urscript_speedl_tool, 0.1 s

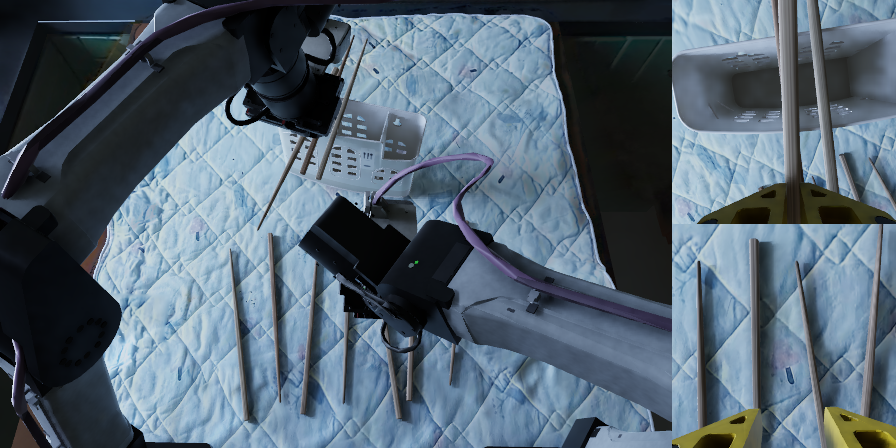R 40 607 212, -7 93 36, 100 8 -2, 28. L -42 503 385, 14 94 31, 93 -1 -37, 5. Camera 698, -2 90 44, 100 2 0

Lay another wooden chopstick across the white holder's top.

speedl(in_tool([-0.055, -0.027, 0.128, -0.23, -0.13, -0.07]), a=5) # right
rq_move(179) # right
speedl(in_tool([0.073, -0.017, 0.087, 0.02, -0.14, 0.03]), a=5) # left
rq_move(255) # left
